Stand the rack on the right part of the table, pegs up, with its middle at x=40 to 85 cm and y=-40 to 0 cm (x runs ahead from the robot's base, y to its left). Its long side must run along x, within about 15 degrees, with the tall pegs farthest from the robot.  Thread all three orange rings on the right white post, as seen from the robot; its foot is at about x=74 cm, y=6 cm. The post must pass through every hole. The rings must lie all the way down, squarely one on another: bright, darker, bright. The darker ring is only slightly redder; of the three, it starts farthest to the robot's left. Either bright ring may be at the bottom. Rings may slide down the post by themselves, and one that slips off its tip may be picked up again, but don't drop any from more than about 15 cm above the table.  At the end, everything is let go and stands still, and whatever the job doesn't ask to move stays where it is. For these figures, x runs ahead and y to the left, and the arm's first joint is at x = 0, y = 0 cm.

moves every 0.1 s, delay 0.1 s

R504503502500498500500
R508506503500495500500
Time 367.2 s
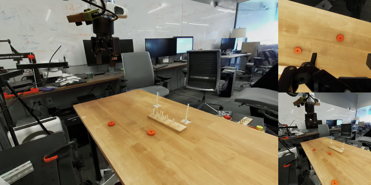C518 R462521387492600505425491566084e397414296

R520513508500488499500
R532520514500481498500
R550530521499473498500
R562539526499466498500
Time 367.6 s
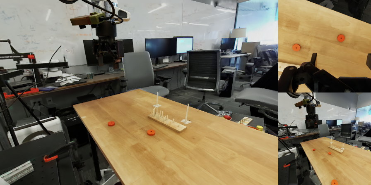C518 R467525388493600504416492554084e402414301

R571546531499462498500
R576550534499459497500
R579552535499458497500
R579551536499457497500
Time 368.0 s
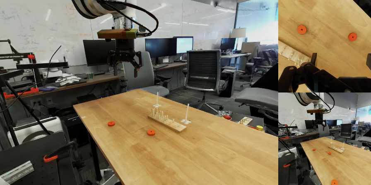C518 R486538395495600501402495518084e418417314

R579550537500456497500
R579549537501456497500
R576551535501457497500
R573554534502458497500
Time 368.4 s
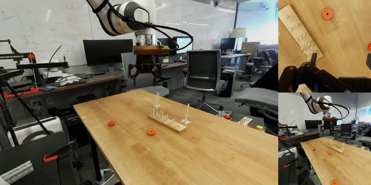C518 R506552404498600499403497475084e436427328

R558554528502463497500
R545553524502467498500
R528541518502475498500
R518529514502482498500
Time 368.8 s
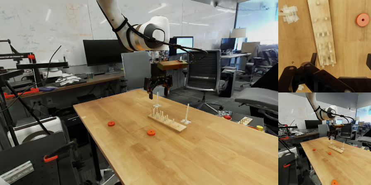C518 R519568409499600499417499445084e448438336

R511514510502489498500
R508503508502493499500
R507498506502496499500
R507496504502497499500
